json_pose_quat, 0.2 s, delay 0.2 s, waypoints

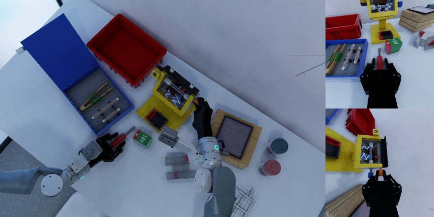R 678 -66 159, 72 60 -34, 45 -3 89, 17. L 445 94 19, 90 -17 -40, -22 -97 -8, 35. Camera 383 -143 1030, 23 17 -96, 60 -80 0
{"right": {"position": [0.678, -0.066, 0.159], "rotation": [0.156, 0.461, 0.677, 0.552], "gripper": 0.017}, "left": {"position": [0.445, 0.094, 0.019], "rotation": [0.028, 0.829, -0.115, 0.547], "gripper": 0.035}}

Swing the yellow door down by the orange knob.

{"right": {"position": [0.669, -0.066, 0.163], "rotation": [0.151, 0.464, 0.679, 0.549], "gripper": 0.000}, "left": {"position": [0.444, 0.094, 0.019], "rotation": [0.029, 0.830, -0.110, 0.546], "gripper": 0.036}}
